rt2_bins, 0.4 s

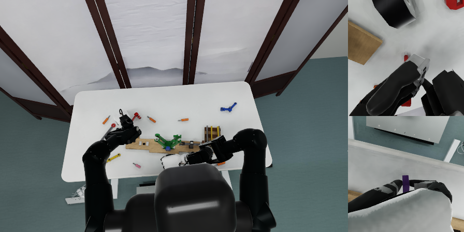R 267 17 48, 10 3 -99, -25 97 0, 9, tips -18 145 183, -14 175 188, -25 143 149, -46 148 144, -68 151 138. L 566 240 38, 27 -40 -87, 83 55 0, 17, tips 44 121 189, 45 180 195, 49 130 149, 69 135 140, 89 138 130. Camera -7 12 1143, 47 -3 -88, -7 -100 0

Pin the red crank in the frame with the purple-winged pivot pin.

0 128 128 128 128 128 128 255 128 128 128 128 128 128 128 128 128 128 128 128 128 128 128 129 127 119 128 128 128 214 128 128 128 128 128 128 128 128 128 128 128 128 128 128 128
